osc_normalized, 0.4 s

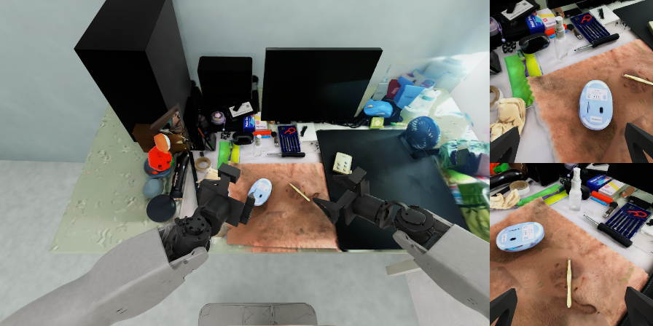R 440 -168 123, 63 62 -46, 70 -71 0, 90. L 424 82 156, 74 -34 -57, -42 -91 0, 88. Base. Head 0 59. Camera 159 59 724, 52 -1 -85, 0 -100 0

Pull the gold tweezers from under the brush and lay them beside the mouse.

[-0.005, 0.004, -0.009, 0.002, 0.008, -0.001, -1.00, 0.000, 0.000, 0.000, 0.000, 0.000, 0.000, -1.00, 0.000, 0.000, 0.000, 0.000, 0.000]
